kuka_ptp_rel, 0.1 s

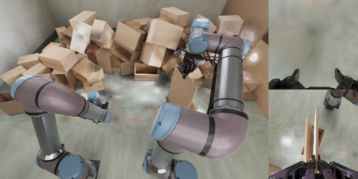R joints 71 -87 76 -74 -93 -36, 494 -323 516, -9 -2 -100, -30 95 1, 7. L joints 72 -68 135 -157 -90 -112, 435 277 57, 0 0 -100, -100 -9 0, 88. Camera -116 -35 1074, 66 3 -75, 5 -100 0

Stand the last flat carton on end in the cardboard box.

R: PTP_REL {A1 -0.41, A2 -0.82, A3 1.52, A4 -1.14, A5 0.33, A6 -0.42}
R: GRIP(0.0)
L: PTP_REL {A1 0.00, A2 -0.65, A3 -0.09, A4 0.74, A5 0.00, A6 0.00}
